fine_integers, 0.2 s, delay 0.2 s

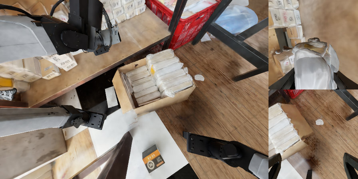R 277 -367 323, 49 1 -87, -3 -100 -2, 98. L 392 276 177, 72 37 -59, -52 -29 -80, 47. Camera 85 16 446, 28 14 -95, 19 -98 -9
27660,-36661,32297,-30259,470,-7930,9820,39214,27574,17653,-19539,11671,-6068,4664

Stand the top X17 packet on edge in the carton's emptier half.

27658,-36657,32302,-30257,470,-7931,9820,40207,15700,16393,-23241,14941,-6106,105
